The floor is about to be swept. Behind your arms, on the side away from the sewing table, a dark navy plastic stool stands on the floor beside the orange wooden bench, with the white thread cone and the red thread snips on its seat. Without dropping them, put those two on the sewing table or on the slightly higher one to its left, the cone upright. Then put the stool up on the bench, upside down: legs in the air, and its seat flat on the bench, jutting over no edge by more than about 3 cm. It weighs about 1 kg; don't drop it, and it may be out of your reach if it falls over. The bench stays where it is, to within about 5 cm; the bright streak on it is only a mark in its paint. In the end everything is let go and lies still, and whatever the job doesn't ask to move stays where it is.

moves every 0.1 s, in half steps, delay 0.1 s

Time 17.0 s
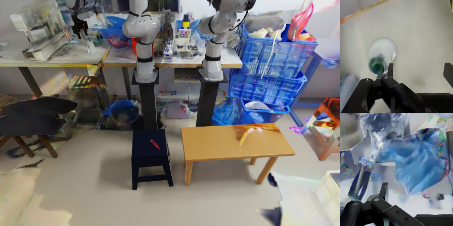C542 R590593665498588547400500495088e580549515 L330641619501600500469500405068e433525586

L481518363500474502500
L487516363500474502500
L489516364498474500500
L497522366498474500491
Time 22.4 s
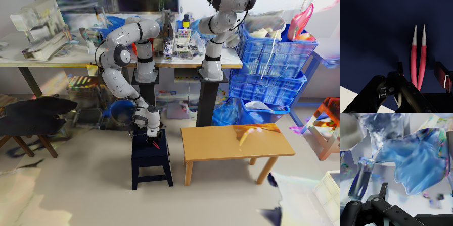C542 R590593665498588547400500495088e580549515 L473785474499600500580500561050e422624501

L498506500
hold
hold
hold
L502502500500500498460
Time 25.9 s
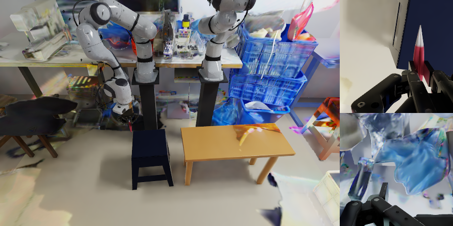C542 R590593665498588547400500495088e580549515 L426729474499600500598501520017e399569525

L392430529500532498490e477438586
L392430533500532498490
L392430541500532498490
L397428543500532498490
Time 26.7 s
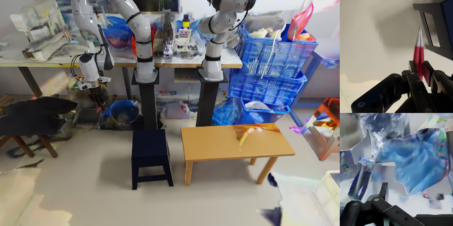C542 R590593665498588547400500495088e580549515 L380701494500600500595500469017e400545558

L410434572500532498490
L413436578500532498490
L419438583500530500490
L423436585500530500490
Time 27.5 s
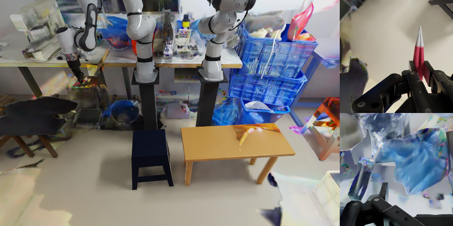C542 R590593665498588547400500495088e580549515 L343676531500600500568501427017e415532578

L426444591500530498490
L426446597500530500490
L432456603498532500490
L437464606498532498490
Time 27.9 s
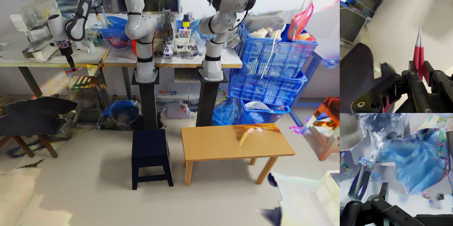C542 R590593665498588547400500495088e580549515 L327665553499600500548501412017e418531583

L445474616500532498490
L447482618500532498490
L456492619498532500490
L458498623498530500490
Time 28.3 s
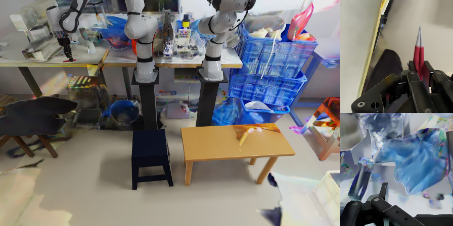C542 R590593665498588547400500495088e580549515 L317661579500600501524500403017e417533590

L464504625498530500490
L464504625500530498490
L467512608500526500490
L470520590500522500490
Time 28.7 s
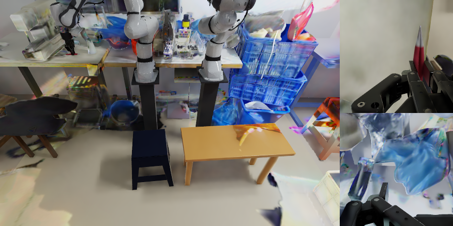C542 R590593665498588547400500495088e580549515 L310663607500600500501500400017e413538598

L483546545500512500490
L489564517
L494558494
L494542496
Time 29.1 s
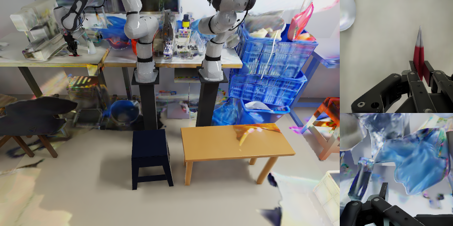C542 R590593665498588547400500495088e580549515 L309674613501600500496500400017e408544603

L494518500
L494514496
L494508496
L496502496
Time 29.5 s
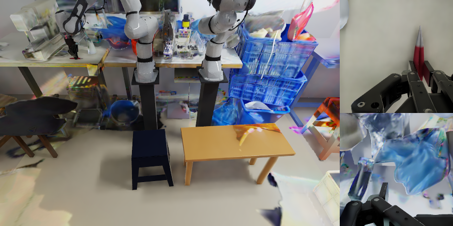C542 R590593665498588547400500495088e580549515 L309677613500600500495500400017e406546604

L496502496
L496502496
L496502496
L496502496
L498502496
L498502498
hold
R496478494506498500500 L500500498498500500527
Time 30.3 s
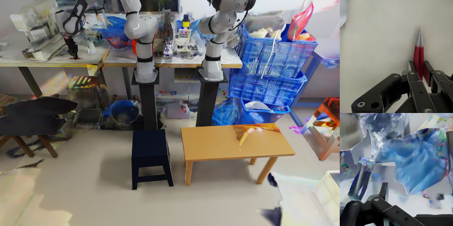C542 R590593665498588547400500495088e580551514 L308677613500600500496500400017e406546604

R491456489510496499500 L500498498498500500527
R482418473520492499500 L500496500498500500527
R476398465524490498500 L500494502500500500518
R469364456532488500500 L500478500500500500509
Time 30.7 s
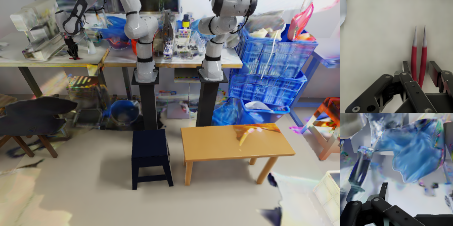C542 R587577661497581558401503490088e581559509 L308677613500600500496500400044e407545604

R467346452536486500500 L500462498
R465334448540484499500 L504436500
R462338444538484498500 L504420500
R460342438538482498500 L511412477500496498508
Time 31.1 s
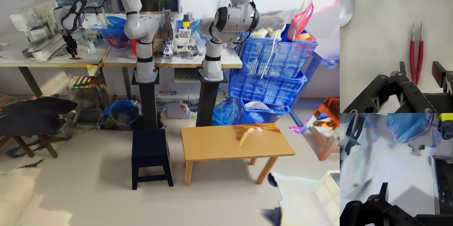C542 R580543651490561579402508481088e586573502 L307667613500600500496500400044e410542601

R460342432538482500500 L517410453498490496508
R461346422540480501500 L527444416498484496506
R459348418540478499500 L532478400498480496500
R456354411538476500500 L533508390498478496500
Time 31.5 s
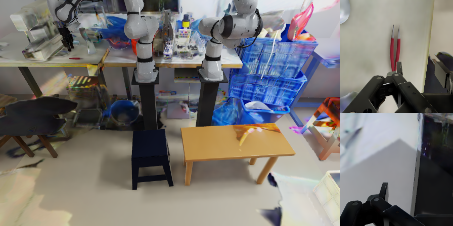C542 R572509635478535591406516471088e594580500 L311656598503600499507499400052e416535595

R456356405536476502500 L527504394498478498500
R453366393536474502500 L530498398498478496509
R451374385538472500500 L533502396500478496509
R438394372536470498500 L539510397500478496507
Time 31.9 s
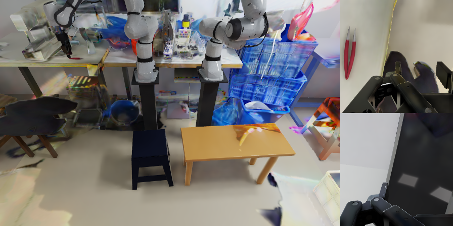C542 R562480612460509591412526459088e603582502 L317658575505600498524497403062e417533589

R429410364534468496500 L542512401500480496500
R419440355530468494500 L546518405498480498500
R414460351530468492500 L548522407498480498500
R408490350525468490500 L556528412498478496509
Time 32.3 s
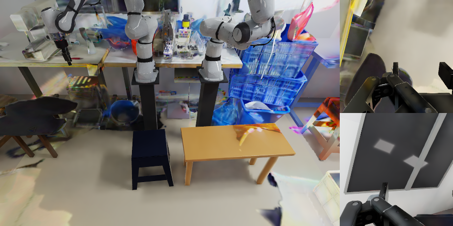C542 R546466582440491579425541448088e612586504 L326662553508600498539495408062e417532584

R404506348521468491500 L559530416500478496509
R406524352519470489500 L559534420500480498506
R408532350519470487500e545514521 L561540422500482498500
R416546351517470487500e550512527 L563544426498482498500
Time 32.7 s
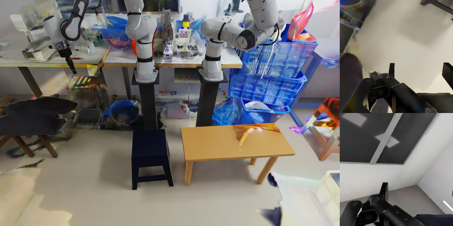C542 R526469550423486562442555441088e620590507 L339670535511599498553493415071e415532580

R422554347517470487500 L563544428498482496500
R430566350517472489500 L563546428500482496509
R430572352517474489500e534506524 L563544426500480498509
R439584356515476489500e540502529 L561544426500480498506
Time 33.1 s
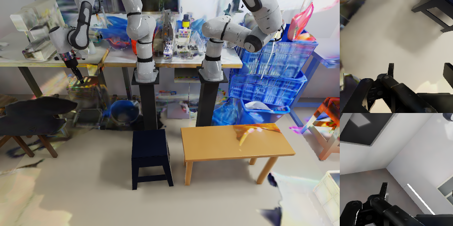C542 R510483517411487543460568439088e628593512 L353679519514599499564490424080e410535576

R451592355515474487500 L564546430500482498500
R461600360515476487500 L562546430500482498500
R457606366513478489500 L562546428500482498500
R456616375513480489500e526486524 L562546432500480498508
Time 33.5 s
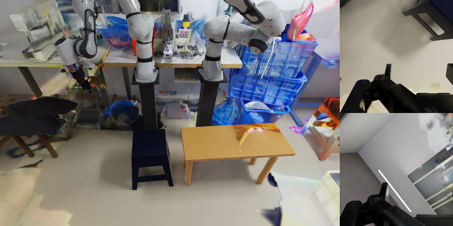C542 R501504487404492525478578441088e635593517 L368689503517599500574487434080e403541570

R466624378513478487500e532472534 L562550432498480498508
R477638387513476481500 L564554438498480498506
R478642401513478481500 L566556442500478498500
R472650412511482483500 L567558446500476498500
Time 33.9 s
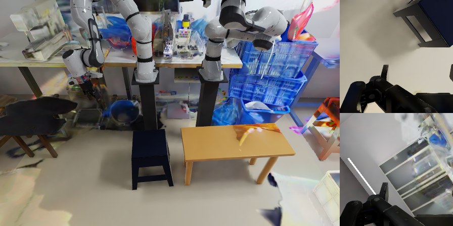C542 R495533463401503510497585448088e639590521 L383700490519598501584484448088e395549561

R475658415511482481500e505476512 L569560449500476496500
R488662431511484477500e511462519 L570564459498476496500
R494666438510484475500 L570566463498474496500
R495668454511486477500 L572568467498474498500e492552432
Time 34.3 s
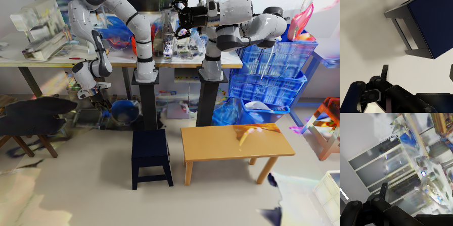C542 R492567448402519499517588456088e639588523 L399714480522597504592480465088e391560549

R491674456509486479500 L572570471498474498500e497554428
R500676468509486477500 L573572475498472498500
R504674476508488475500 L573572479498472496500
R509676489510490473500e484466495 L569572480498472496500
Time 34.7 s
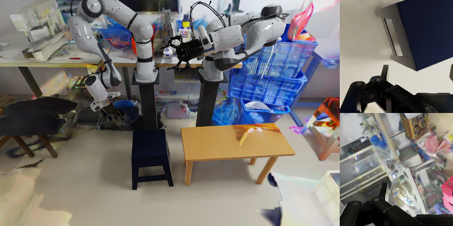C542 R492605441407535492536587465088e638584523 L417729475524597508596477485088e390573535

R510676495510490473500e475466488 L569572480498472496500
R514676507508492473500 L563580486498476498500
R515676515508492473500 L558588492498480498500
R512678525512492473500 L539596508498488500500
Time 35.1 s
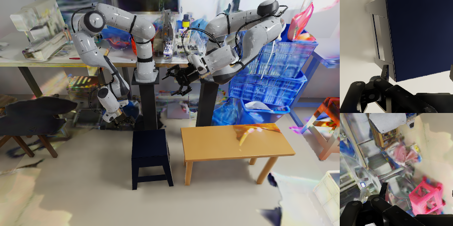C542 R496643442416554491554580474088e632579519 L432746474526596511596474504088e392588524

R504674532512492471500 L525598514498494500500
R493664543514492471500 L511586517
R487660549516490471500 L509576515
R480650561518490473500 L501552510
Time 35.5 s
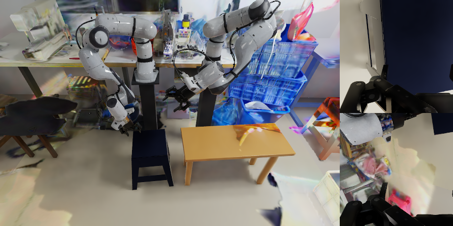C542 R496674450428569494569571485088e621575512 L437763478526596511596473507088e395602518

R476644566520490473500 L498536504
R469638572520490475500 L496514498
R467636574520488473500 L494502496
R465636576520488475500 L494496494
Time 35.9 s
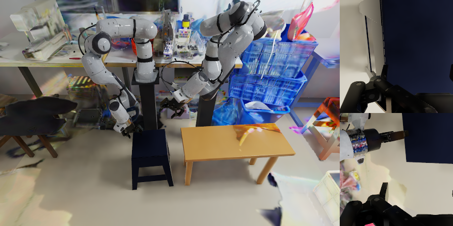C542 R491708468445583503583555503088e594576502 L438770480526596511596473507088e396609517

R467636574520490475500 L494496496
R476636556517492483500 L494496496e507492492
R484634537511494487500 L494496496e507492492
R493628516506496494500 L496496498
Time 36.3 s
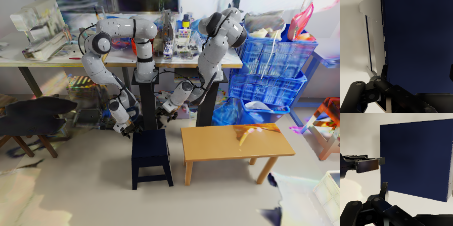C542 R485735482456589511590542514088e572589498 L437770479526596511596474507088e397608516

R495626508504498496500
R494620500
R498618496
R498588496
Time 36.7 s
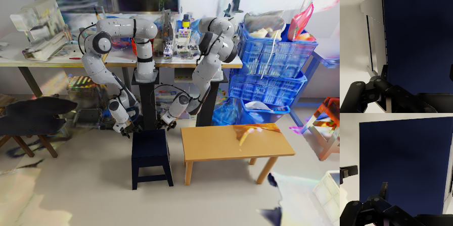C542 R485760483458590513590540516088e566608497 L437770479525596511596474507088e397608516

R498564496e485558511
R496526498e484520507
R496508500
R496498502
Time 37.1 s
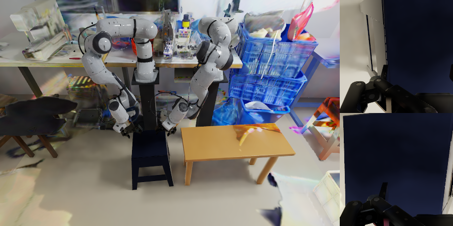C542 R484769483458590513590540515088e564618499 L437769479526596511596474507088e397608516

hold
hold
hold
hold
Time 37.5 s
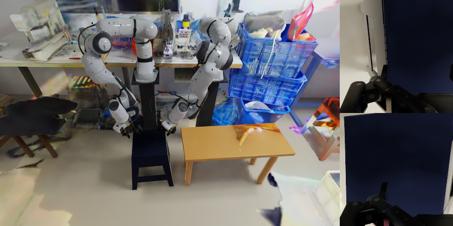C542 R485769483458590512590540516088e564618499 L437769479525596511596474507088e397608516

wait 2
R500514500 L502514500
R500526500 L502526500
R498544498 L504546498
R496552498 L504554496
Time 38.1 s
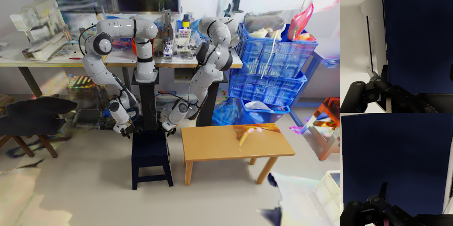C542 R485773483458590513590540516088e564623500 L438774480525596511596474507088e398612515

R494554496 L502558496
R494552496 L502556496
R494542496 L504548498
R492534497 L506540498e521534491
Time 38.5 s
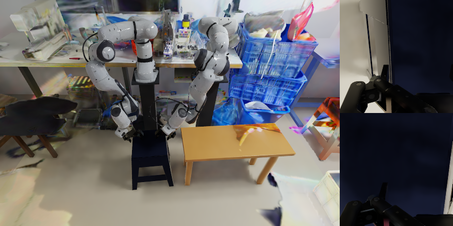C542 R484782483458590513590540516088e563631503 L438783479525596511596474507088e400620515

R486518497 L510522497e521516485
R482508495 L514510495
R482502497 L520502499
R482502497 L514502501
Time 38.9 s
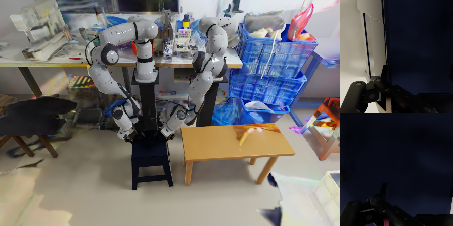C542 R482786483458590512590540516088e560635505 L441787479525596511596474507088e404624513

R490500499 L512502503
R490498499 L512500503
R490498499 L512500503
R490498499 L512500503
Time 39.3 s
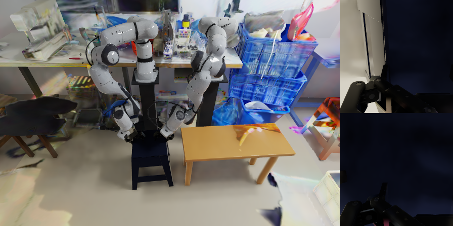C542 R481786483459590513591539516088e558635506 L441787479525596511596475507088e404624513

R490498499 L512500503
R490498499 L512500503
R490498499 L512500501
R490498499 L512500501
R490498499 L512500501
R490498499 L512500501
R490498499 L512500503
R490498499 L512500503
R490498499 L512500501
R486494499 L516502503
R482492499 L522502507
R478490499 L528502506
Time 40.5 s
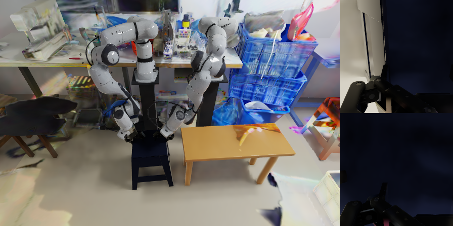C542 R481786483459590513591539515088e558635506 L441787479524596511597475507088e405624512

R474488498 L533502508
R474486498 L533500508
R472484496 L532498506e513498489
R472482496 L532496506e513496489
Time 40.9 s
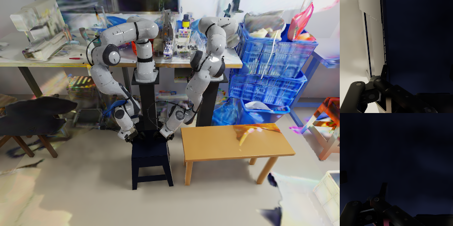C542 R482786483460591513591538515088e558634506 L441787479523597511597476507088e406623511

R470478494 L532494506
R470476496 L532490504
R470472496 L530486502
R470470498e482478497 L532480502
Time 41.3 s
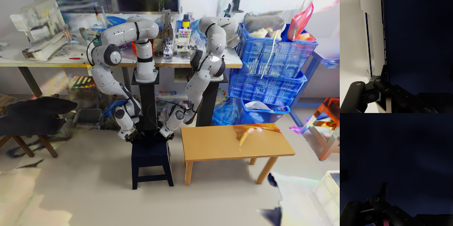C542 R482785482460591513591538515088e557633505 L441787480523597511597476507088e407622510

R470470498e482476497 L532478502
R470470498 L532480502
R470472498 L530482502
R472476498 L534484502
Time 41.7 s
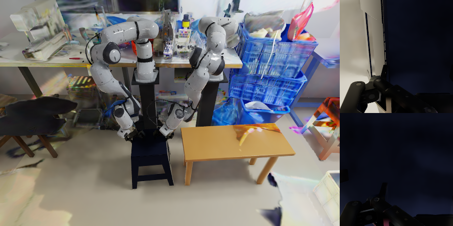C542 R481782482460591513591538515088e556629504 L441784480523597511597476507088e407619509

R472476498 L534486502
R470480496 L532490502
R470482496 L532492502
R470484496 L532494502e510498493
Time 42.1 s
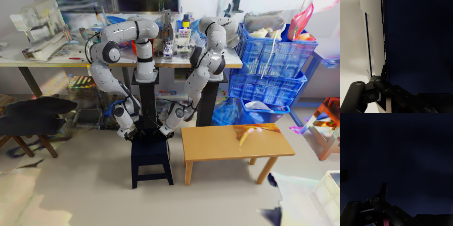C542 R481781482460591513591538515088e556628504 L441783480523597511597476507088e407618509

R470484496 L532494502e510498493
R470484496 L532494502
R470484498 L532494502
R470484498 L532494502
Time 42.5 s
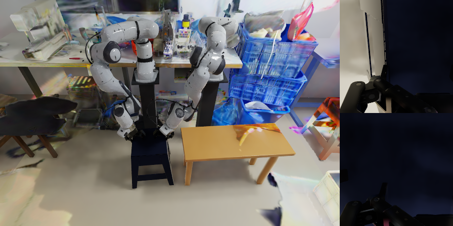C542 R482781482460591513591538515088e556628504 L441783480523597511597476507088e407617508

R470484496 L532494502
R470484496 L532494502
R470484496 L532494502
R470484496 L532494502
R470484496 L532494502
R470484496 L532494502
R470474496 L532482502
R470466496 L532470502
R470448494 L532454500
R472440494 L534448498
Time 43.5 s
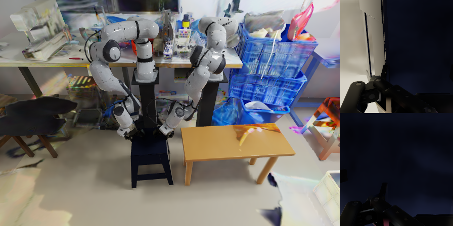C542 R481778482460591513591538515088e556625503 L441780479523597511597476507088e407614508

R471428492 L534438496
R471422492 L534432496
R471408492 L532418496
R471400492 L532410496
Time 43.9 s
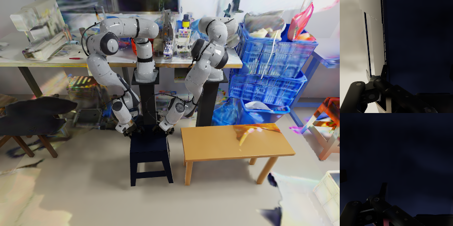C542 R481765480460591513591538515088e558612500 L441766477523597511597476507088e406601508

R471392492 L532402496
R471392492498500504500 L532402496
R471392492 L532402496
R471392492 L532402496502502494500
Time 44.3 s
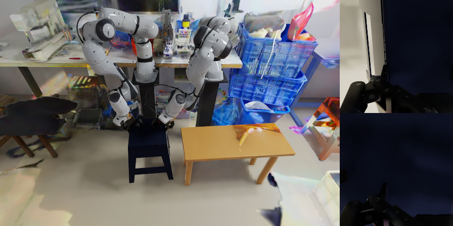C542 R481748479460591512591538515088e559597499 L441749476523597511597476507088e404586512

R471392492 L532402494
R471392492 L532402494
R471394492500500504500 L532402494
R471392492 L532402496
